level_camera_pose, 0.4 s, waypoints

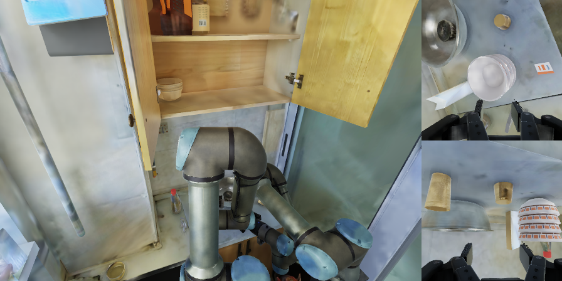R 165 931 799, -56 28 78, -81 3 -59, 66. L -40 848 774, -10 87 49, -10 48 -87, 42. Camera 1055, 0 49 87, 100 0 0
R541733450444528578419503441066 L490712444490587549490548413042

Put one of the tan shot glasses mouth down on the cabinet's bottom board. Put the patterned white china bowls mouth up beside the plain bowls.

R536750452440538570424500435066 L494729446500593537502537407042
